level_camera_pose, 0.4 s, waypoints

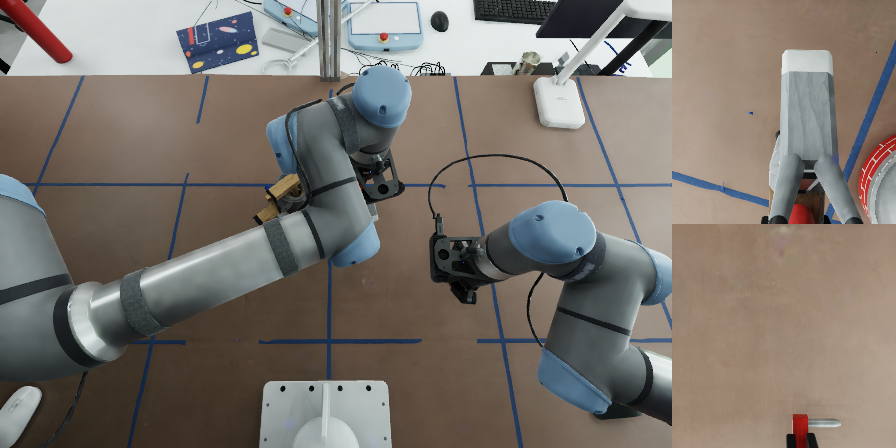R 256 635 110, -5 100 -1, 7 1 100, 10. L 50 590 326, -4 99 14, -95 0 -31, 36. Camera 696, 1 94 35, 100 -1 0
R564659277495600499507501600010 L512648332496599514405500469036

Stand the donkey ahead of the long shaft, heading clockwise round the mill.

R564659277495600499507501600000 L512656333496599514405500469000
